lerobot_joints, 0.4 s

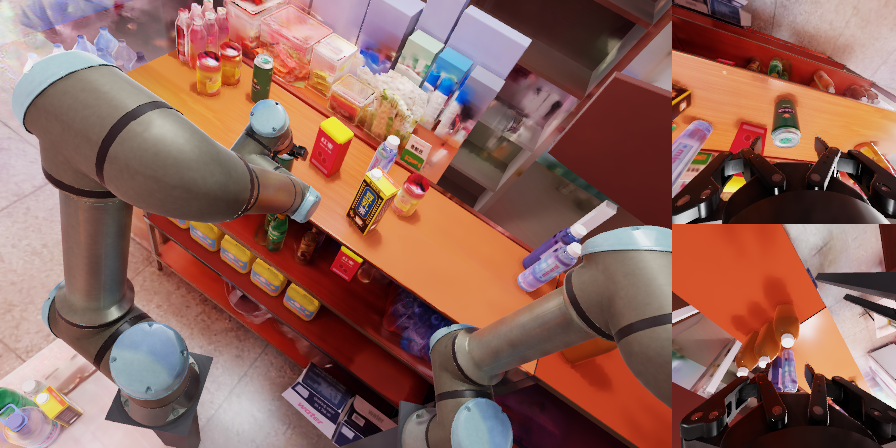R joints 7 -85 94 -88 -62 -112, 319 -744 1073, 44 23 -87, -46 89 0, 56. L joints 66 -75 121 -170 -82 -12, 631 215 925, 57 -8 -82, 14 99 0, 87. Camera -169 152 1730, 59 -12 -79, 15 -95 26
{"right_j1.pos": 7.2, "right_j2.pos": -85.3, "right_j3.pos": 93.5, "right_j4.pos": -87.7, "right_j5.pos": -61.9, "right_j6.pos": -111.8, "right_grip.pos": 64, "left_j1.pos": 66.1, "left_j2.pos": -75.1, "left_j3.pos": 120.5, "left_j4.pos": -170.2, "left_j5.pos": -81.6, "left_j6.pos": -12.5, "left_grip.pos": 99}

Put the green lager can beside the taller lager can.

{"right_j1.pos": 7.2, "right_j2.pos": -85.3, "right_j3.pos": 93.5, "right_j4.pos": -87.7, "right_j5.pos": -61.9, "right_j6.pos": -111.8, "right_grip.pos": 64, "left_j1.pos": 66.9, "left_j2.pos": -67.2, "left_j3.pos": 117.6, "left_j4.pos": -175.2, "left_j5.pos": -82.1, "left_j6.pos": -11.8, "left_grip.pos": 100}
